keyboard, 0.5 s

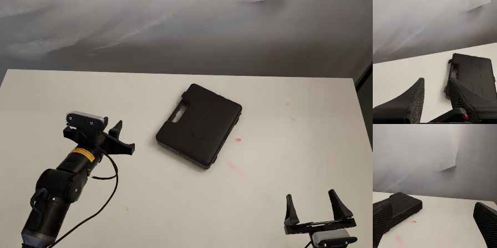R 302 756 192, -11 -1 99, 99 -1 11, 100. L -186 658 348, 23 48 85, 96 2 -27, 28. Camera 1008, -1 88 47, 100 1 0

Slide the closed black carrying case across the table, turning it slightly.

L> d56 f56 w112 k12 e5 j5 x1
